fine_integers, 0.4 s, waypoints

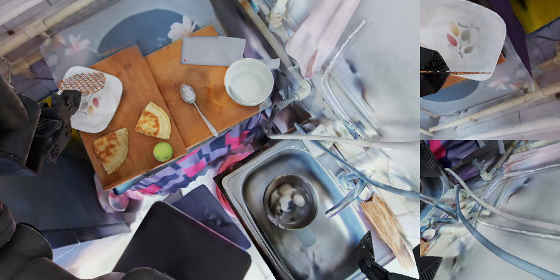R 374 -342 199, 78 21 -59, 27 -96 1, 103. L 282 479 140, 61 35 -71, 61 35 71, 1. Camera 215 28 966, 17 10 -98, 52 -86 0
37393,-34229,19936,-26775,-3718,-13571,10300,28185,47929,13982,13054,22416,9323,111

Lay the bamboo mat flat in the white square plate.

37393,-34229,19936,-26775,-3718,-13571,10300,27222,47310,11919,13043,22374,9390,1270
